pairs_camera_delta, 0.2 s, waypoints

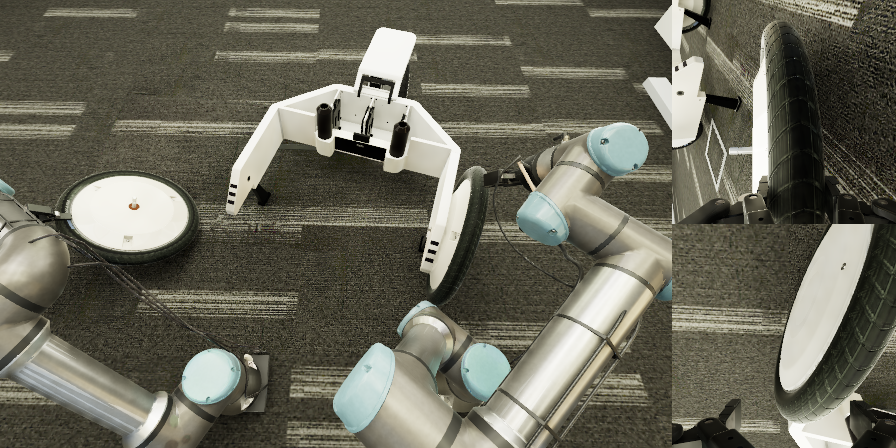R 392 -94 804, -4 4 100, -100 2 -4, 88. L -794 -4 1023, 69 -5 72, -51 66 54, 45. Camera 1076, 1 -50 -86

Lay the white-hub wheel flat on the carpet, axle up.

L: position x=-13 y=+22 z=+23 rotation rx=+1.5 ry=+2.4 rz=-1.3 grip=-40
